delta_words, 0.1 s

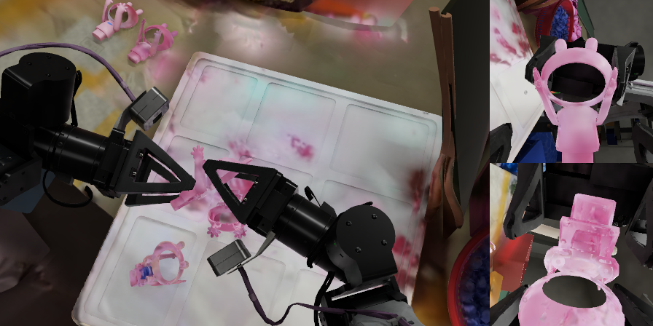R -29 583 285, -84 -10 54, -10 -94 -32, 58. L -73 585 267, 95 19 -26, 12 -95 -27, 85. Camera 814, 0 89 46, 100 0 0

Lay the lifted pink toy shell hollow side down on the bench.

R right 1 up 9 away 3 tipaway 3 tipleft 1 close 12 L right 1 up 3 near 1 tipaway 0 open 1
